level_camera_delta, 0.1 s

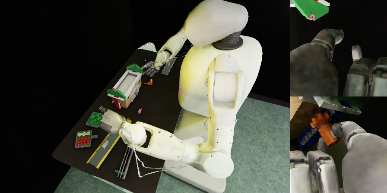R -38 766 897, -90 5 -44, -6 -100 1, 19, tips -30 -83 197, -27 -107 197, -15 -76 100, 4 -80 92, 22 -87 79. L -184 629 430, -37 65 66, -88 -48 -3, 28, tips -34 86 194, -32 120 193, -12 79 98, 5 80 91, 24 86 80. Camera 863, 0 76 65, 100 0 0

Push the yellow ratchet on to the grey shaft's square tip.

R498499496500499499485t500500500i500500500l500500500 L500500500500500500501t500500500i500499500m500500500r500500500
